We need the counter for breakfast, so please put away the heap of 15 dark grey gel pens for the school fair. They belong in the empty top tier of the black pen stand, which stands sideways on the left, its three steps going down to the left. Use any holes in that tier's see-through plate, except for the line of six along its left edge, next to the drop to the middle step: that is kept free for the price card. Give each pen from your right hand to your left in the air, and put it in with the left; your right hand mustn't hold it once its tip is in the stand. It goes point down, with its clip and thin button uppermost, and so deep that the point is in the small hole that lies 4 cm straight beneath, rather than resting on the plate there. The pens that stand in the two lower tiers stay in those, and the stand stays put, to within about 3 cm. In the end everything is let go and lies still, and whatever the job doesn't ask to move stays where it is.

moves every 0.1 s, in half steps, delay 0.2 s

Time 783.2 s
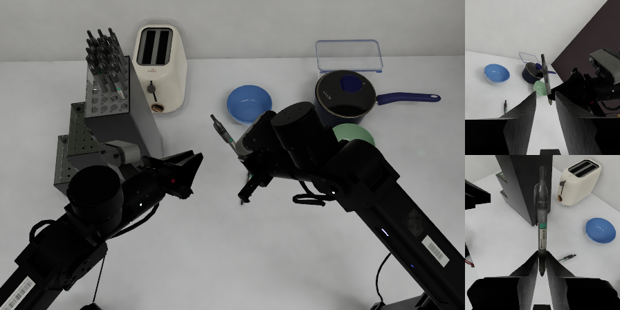C564 R503656325441570541561505579010 L487643321570524567565440453025

R497494498 L515512510494496494500
L511508509494496494500
L509504508496496495500
L509506508496496495500
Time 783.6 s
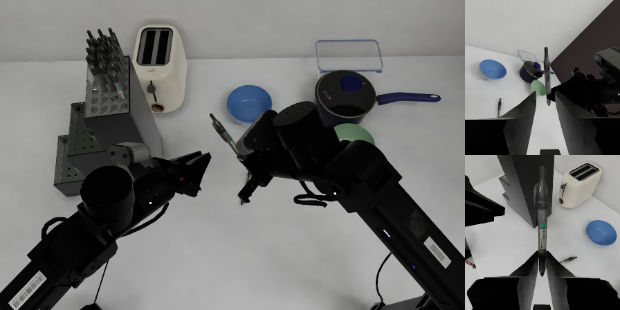C564 R503655325439568540560506580010 L491645322571523567562434457025

L510508507496496495500
L510508507496496495500
L503502507
L498500506
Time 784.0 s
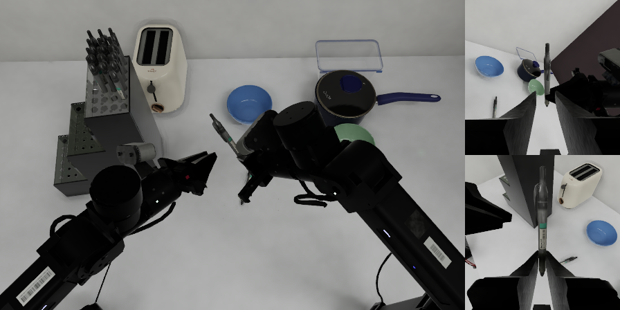C564 R503655325439568540560506580010 L493646322571523567560431459025

L497498505
L497498505
L497500505
L497500505
L496498502
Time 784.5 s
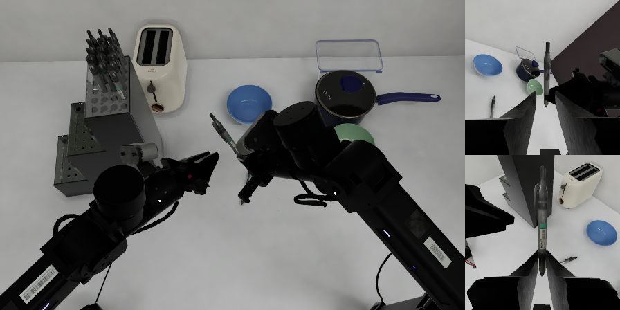C564 R503655325439568540560506580010 L494646322571523567560430460025

hold
hold
hold
L522506514503500502500
